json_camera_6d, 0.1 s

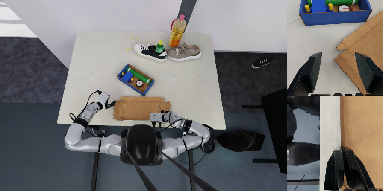R 76 166 961, -51 26 82, 1 -95 31, 2. L -203 22 920, 51 -36 78, 76 62 -20, 53. Camera 1000, 2 -33 -95
{"right": {"position": [0.076, 0.166, 0.961], "rotation": [-0.860, -0.166, -0.482, 0.011, -0.951, 0.308], "gripper": 0.002}, "left": {"position": [-0.203, 0.022, 0.920], "rotation": [0.416, -0.695, -0.586, 0.755, 0.623, -0.204], "gripper": 0.053}}

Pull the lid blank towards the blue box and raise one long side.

{"right": {"position": [0.076, 0.168, 0.962], "rotation": [-0.859, -0.175, -0.481, 0.010, -0.945, 0.326], "gripper": 0.000}, "left": {"position": [-0.203, 0.022, 0.921], "rotation": [0.415, -0.696, -0.586, 0.755, 0.623, -0.205], "gripper": 0.054}}
